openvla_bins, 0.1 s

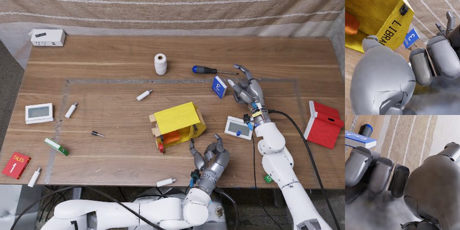R 216 -144 1001, -86 -51 -2, -31 55 -77, 95, tips -46 -113 235, -52 -223 235, -14 -149 134, 6 -152 126, 27 -156 120. L 113 90 986, -38 -80 47, 92 -36 13, 84, tips -53 122 235, -58 219 233, -9 137 132, 10 139 129, 36 142 125. Camera 1037, 0 -43 -90

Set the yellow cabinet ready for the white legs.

128 128 128 128 128 128 255 128 128 128 128 128 128 128 128 128 128 128 128 128 128 128 129 126 128 133 127 131 226 128 128 128 128 128 128 128 128 128 128 128 128 128 128 128
